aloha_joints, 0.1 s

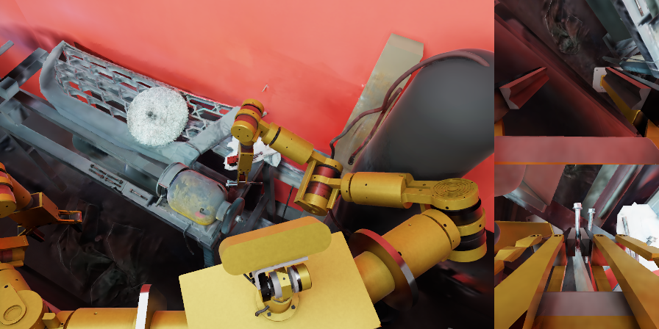R joints -43 114 -119 61 13 -110 161, 444 -65 53, -5 12 -99, 97 -24 -8, 7. L joints 20 44 -58 -113 -91 136 -75, 351 489 189, 2 0 -100, 0 -100 0, 91. Camera -170 87 1255, 49 -14 -86, -27 -96 0
[0.355, 0.773, -1.009, -1.975, -1.592, 2.367, -1.315, 1.00, -0.743, 1.985, -2.074, 1.066, 0.234, -1.913, 2.805, 0.07]

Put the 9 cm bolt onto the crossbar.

[0.355, 0.773, -1.009, -1.975, -1.592, 2.367, -1.315, 1.00, -0.753, 1.982, -2.079, 1.061, 0.232, -1.897, 2.802, 0.00]
